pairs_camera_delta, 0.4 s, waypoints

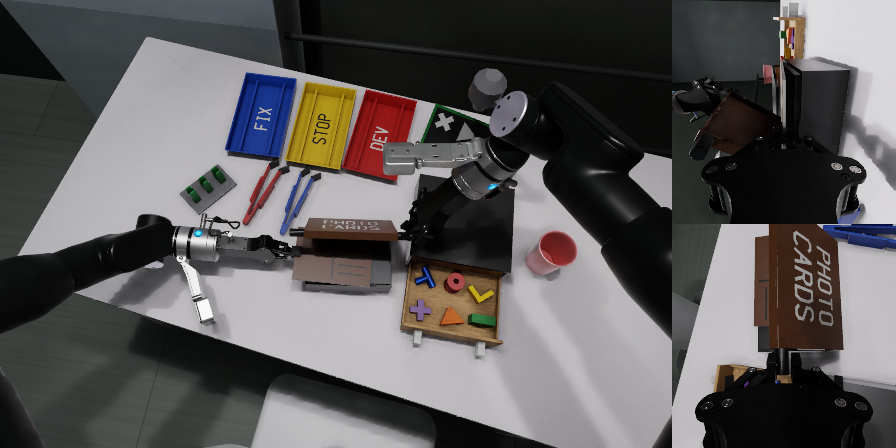R 121 10 748, -48 49 72, 5 -81 59, 12. L -74 51 829, 99 10 9, -12 36 93, 3. Camera 855, 0 -37 -93

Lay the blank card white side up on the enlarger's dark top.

R: position x=+0 y=-1 z=+2 rotation rx=+0.2 ry=+0.4 rz=+0.2 grip=-2 | L: position x=-11 y=+72 z=-95 rotation rx=-0.1 ry=+2.2 rz=-1.4 grip=-3
